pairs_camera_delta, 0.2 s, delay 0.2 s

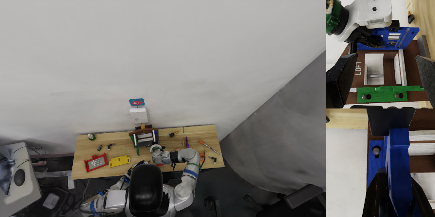R -53 199 1088, -14 -34 93, -99 15 -9, 8. L -119 325 1026, 65 -65 40, -7 47 88, 64. Camera 1205, 2 -43 -90

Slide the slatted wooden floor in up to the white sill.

R: position x=-3 y=-2 z=-5 rotation rx=+0.3 ry=-0.3 rz=+0.0 grip=+11 | L: position x=+0 y=+0 z=+0 grip=+1
